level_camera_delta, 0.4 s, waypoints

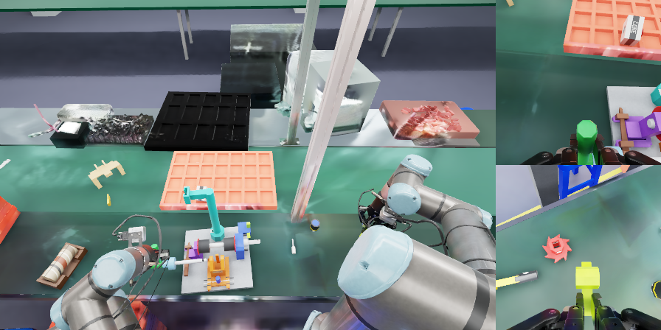R 421 851 471, -19 97 -13, -87 -11 48, 12. L -307 837 379, -4 86 51, 99 -2 10, 20. Camera 974, 0 73 68, 100 0 0

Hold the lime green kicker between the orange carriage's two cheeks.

R334470481511485502488 L500500500500500500480
